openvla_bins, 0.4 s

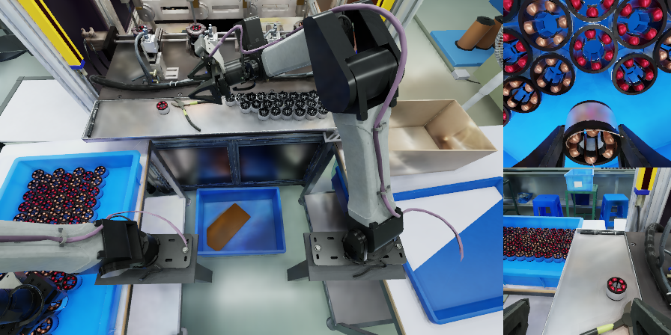R -151 -213 589, -96 25 12, -17 -86 48, 68. L -458 316 528, 0 48 88, 44 -79 43, 34. Camera 688, 1 -48 -88

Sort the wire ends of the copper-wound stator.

128 128 128 128 127 128 195 128 138 147 128 128 128 66
